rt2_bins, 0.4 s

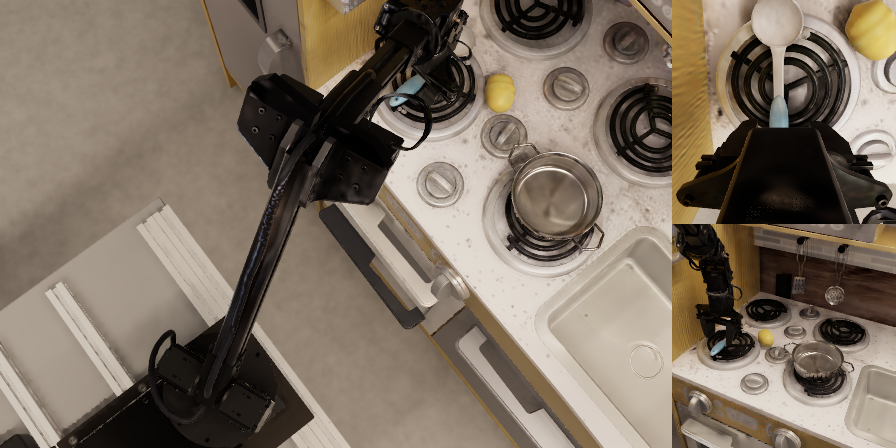R 361 151 56, -2 2 -100, 8 -100 -2, 41. Camera 65 -82 923, 14 18 -97, 79 -62 0

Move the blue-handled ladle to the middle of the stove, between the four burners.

0 128 128 128 128 128 128 71
